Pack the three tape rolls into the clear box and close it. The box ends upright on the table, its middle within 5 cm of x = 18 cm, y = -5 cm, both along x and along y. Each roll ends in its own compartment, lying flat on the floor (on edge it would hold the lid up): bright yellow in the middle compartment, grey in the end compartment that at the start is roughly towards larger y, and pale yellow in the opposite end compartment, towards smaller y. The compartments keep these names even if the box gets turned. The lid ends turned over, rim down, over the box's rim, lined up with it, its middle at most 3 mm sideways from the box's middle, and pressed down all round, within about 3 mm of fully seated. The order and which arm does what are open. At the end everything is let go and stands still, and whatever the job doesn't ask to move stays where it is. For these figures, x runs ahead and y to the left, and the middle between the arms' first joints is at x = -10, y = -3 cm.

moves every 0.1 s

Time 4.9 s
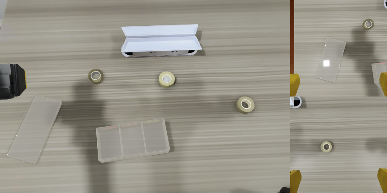C566 R600615316498588547600501502095 L423615312501588547600498502094

R496512502498504501460 L509508498499500500460
R492523505495509502460 L517516496497500500460
R489535507493514503460 L526523493496499500460
R488536508493517503470 L528523492497497500467
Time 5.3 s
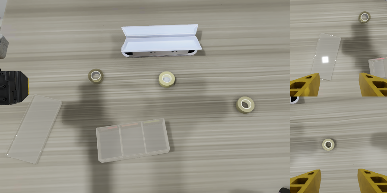C566 R597622316498591542600503498045 L429620311503591542600497500046

R490538511493520504480 L527522492498496501476
R491538512493522503495 L525523492499494501492
R490539513493522503500 L525523494499494501500
R490539512493522503500 L525524494498493501500
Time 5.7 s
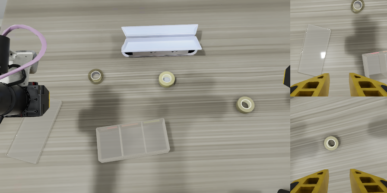C566 R592637319502595532598505479026 L441631306502593537600498499023

R490539511493523503500 L525523495498493501500
R490539511493523503500 L525524495498493500500
R489539510493522503500 L525524494498493500500
R489540510493522503500 L525524494499493500500
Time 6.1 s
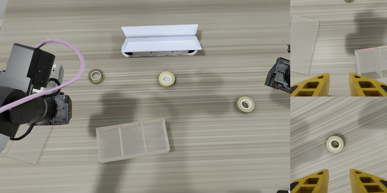C566 R589648322504597523593506463026 L450639304501595532600498500023

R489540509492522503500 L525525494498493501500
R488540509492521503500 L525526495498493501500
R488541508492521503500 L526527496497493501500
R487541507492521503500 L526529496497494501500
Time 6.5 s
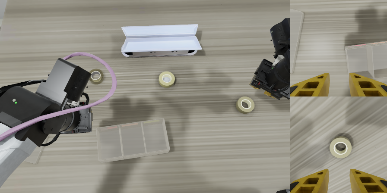C566 R585661325504599514584504445026 L460647301501596529600499502023

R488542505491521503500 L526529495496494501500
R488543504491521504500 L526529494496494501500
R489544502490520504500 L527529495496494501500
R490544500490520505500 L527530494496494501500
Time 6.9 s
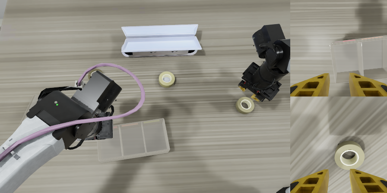C566 R582676328502600504570501429026 L471658298500597523600499504023

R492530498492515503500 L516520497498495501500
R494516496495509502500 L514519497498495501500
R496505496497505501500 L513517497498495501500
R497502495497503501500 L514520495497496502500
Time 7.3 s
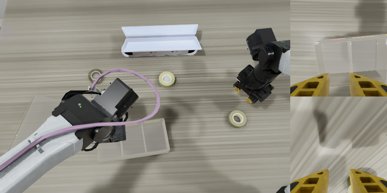C566 R580682329501600501563501422026 L477663297500598521600499506023

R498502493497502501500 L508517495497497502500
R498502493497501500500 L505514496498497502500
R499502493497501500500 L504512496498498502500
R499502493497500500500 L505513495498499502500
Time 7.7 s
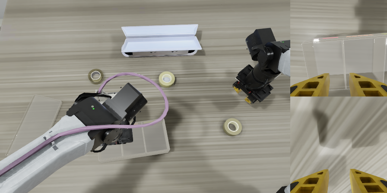C566 R580682329500600501562501422026 L481667296500598520600498508023

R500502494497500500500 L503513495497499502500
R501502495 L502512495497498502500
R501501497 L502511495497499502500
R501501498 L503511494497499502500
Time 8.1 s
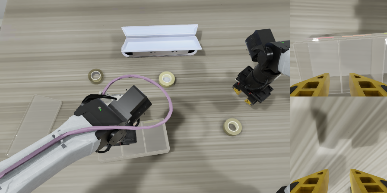C566 R580682328500600499562499422026 L482670296500598519600499508023

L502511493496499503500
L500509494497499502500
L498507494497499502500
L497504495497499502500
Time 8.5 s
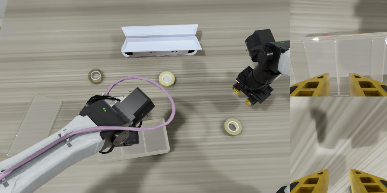C566 R580682328500600499562499422026 L484671296499598518600499509023

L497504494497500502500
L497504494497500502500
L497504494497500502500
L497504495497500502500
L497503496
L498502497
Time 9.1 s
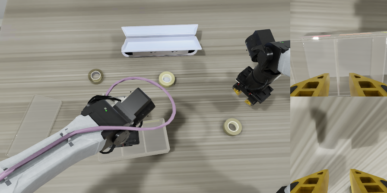C566 R580682328500600499562499422026 L484672295499598517600499509023

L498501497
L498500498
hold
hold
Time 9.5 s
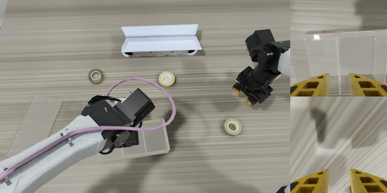C566 R580682328500600499562499422026 L483672295498599516600500509023

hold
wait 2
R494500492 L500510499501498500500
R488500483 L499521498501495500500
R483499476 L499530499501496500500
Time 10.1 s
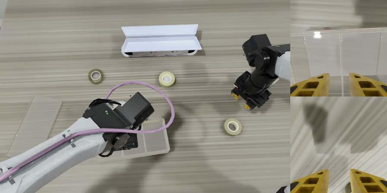C566 R578685323501600494563495423026 L482676293496599514599502511023

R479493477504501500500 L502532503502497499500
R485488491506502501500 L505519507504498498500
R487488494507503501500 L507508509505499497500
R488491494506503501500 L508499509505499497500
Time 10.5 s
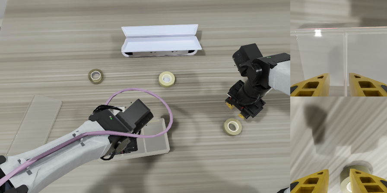C566 R573685316501600494564495423026 L481683292496599514599502513023

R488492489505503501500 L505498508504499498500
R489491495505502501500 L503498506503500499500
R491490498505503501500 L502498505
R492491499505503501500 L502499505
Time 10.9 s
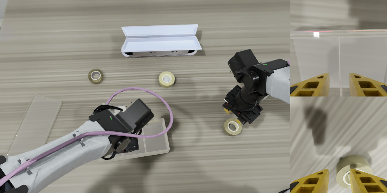C566 R571684313501600494564495423026 L482683293497599515599501513023

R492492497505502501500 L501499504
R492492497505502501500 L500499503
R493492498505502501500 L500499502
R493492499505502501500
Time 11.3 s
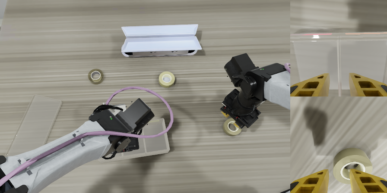C566 R568684310501600494564495423026 L483683294497599517599501513023

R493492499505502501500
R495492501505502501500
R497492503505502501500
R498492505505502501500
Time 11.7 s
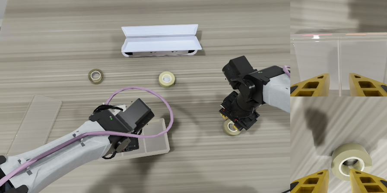C566 R567684308502600495563495423026 L482683294497599517599501513023

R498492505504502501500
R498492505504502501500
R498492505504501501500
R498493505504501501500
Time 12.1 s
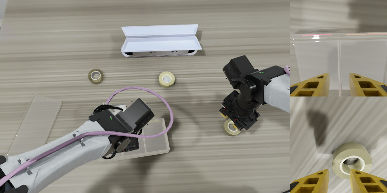C566 R567683309501600496562497422026 L482683294497599517599501513023

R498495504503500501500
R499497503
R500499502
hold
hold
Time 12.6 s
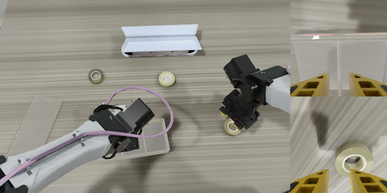C566 R567683309500600498562498422026 L483683294497599517599501513023

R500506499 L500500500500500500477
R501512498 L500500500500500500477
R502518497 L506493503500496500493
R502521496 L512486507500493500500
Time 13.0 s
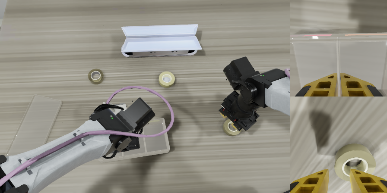C566 R567685309500600499562500422026 L484682294497599516599501514002

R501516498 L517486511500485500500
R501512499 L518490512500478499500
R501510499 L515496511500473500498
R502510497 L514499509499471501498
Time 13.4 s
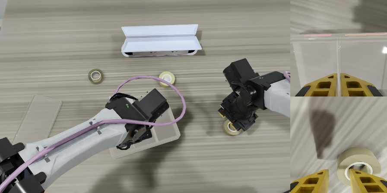C566 R567686310499600501562502422026 L491679299495599516595500531002

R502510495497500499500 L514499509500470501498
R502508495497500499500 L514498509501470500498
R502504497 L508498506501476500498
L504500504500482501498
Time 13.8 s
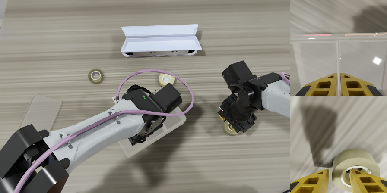C566 R567688309500600499562499422026 L496680302492599514585500553002

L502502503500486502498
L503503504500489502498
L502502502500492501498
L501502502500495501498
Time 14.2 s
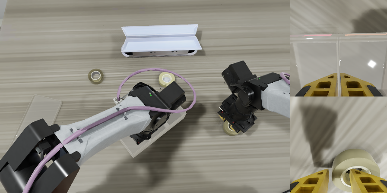C566 R567689309500600499562499422026 L498681303490599513579501561002

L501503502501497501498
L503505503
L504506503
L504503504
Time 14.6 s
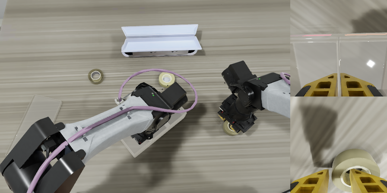C566 R567689309500600499562499422026 L499682303489599513579501562002

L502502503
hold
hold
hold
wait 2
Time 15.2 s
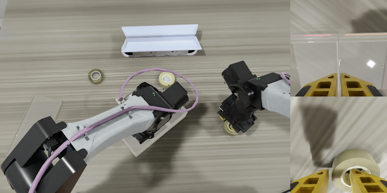C566 R567689309500600499562499422026 L499683303489599513579500562002

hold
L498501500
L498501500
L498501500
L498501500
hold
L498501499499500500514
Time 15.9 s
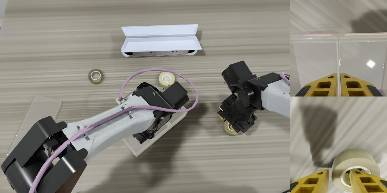C566 R567689309500600499562499422026 L500683304489599513578500562002

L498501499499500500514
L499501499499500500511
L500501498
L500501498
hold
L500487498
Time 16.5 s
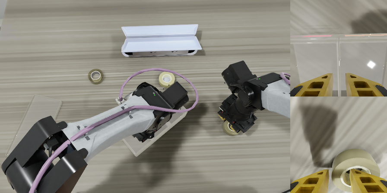C566 R567689309500600499562499422026 L499683304489598514578500562015

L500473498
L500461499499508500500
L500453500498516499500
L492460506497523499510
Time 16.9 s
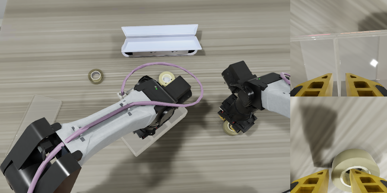C566 R567689309500600499562499422026 L500675304488598513583503556017

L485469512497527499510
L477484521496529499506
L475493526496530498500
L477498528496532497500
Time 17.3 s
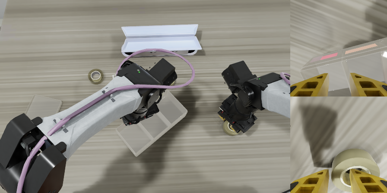C566 R567689309500600499562499422026 L492672312489599511593506536024

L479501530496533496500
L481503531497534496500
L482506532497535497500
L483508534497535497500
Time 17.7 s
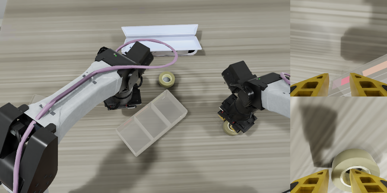C566 R567689309500600499562499422026 L482674321491599508599508509024

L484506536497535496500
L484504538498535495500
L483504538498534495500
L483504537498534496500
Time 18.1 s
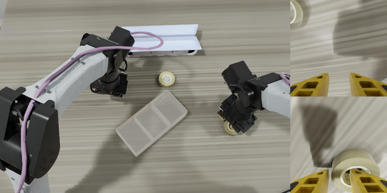C566 R567689309500600499562499422026 L475677331494600506598507483024

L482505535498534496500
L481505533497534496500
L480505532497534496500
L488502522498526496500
